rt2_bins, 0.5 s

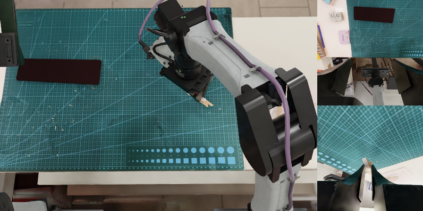R 297 -95 60, -4 -2 -100, 77 -64 -2, 13. L 273 275 306, 45 -1 -89, 1 -100 2, 87. Camera -6 -10 850, 33 1 -94, -1 -100 -1

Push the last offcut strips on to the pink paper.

0 122 75 124 128 129 128 238 128 128 128 128 128 128 0
